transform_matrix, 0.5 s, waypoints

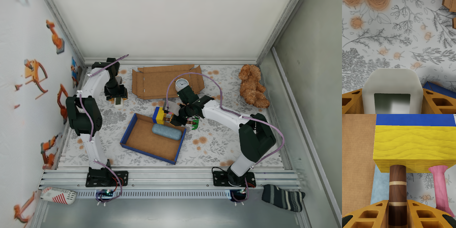R 265 -9 120, 10 57 -82, 97 -23 -4, 16. L 394 278 113, 4 -2 -100, 12 -99 3, 49. Camera -179 -1 946, 50 0 -87, 0 -100 0
right matrix: 0.213 0.972 0.098 0.265 0.788 -0.230 0.570 -0.009 0.577 -0.044 -0.816 0.120; gripper: 0.016
left matrix: 0.992 0.121 0.039 0.394 0.122 -0.992 -0.024 0.278 0.036 0.029 -0.999 0.113; gripper: 0.049

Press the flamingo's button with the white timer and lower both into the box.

right matrix: 0.174 0.972 0.158 0.212 0.728 -0.235 0.644 -0.006 0.663 0.003 -0.748 0.154; gripper: 0.000
left matrix: 0.832 0.551 0.059 0.326 0.553 -0.833 -0.013 0.245 0.042 0.044 -0.998 0.130; gripper: 0.004
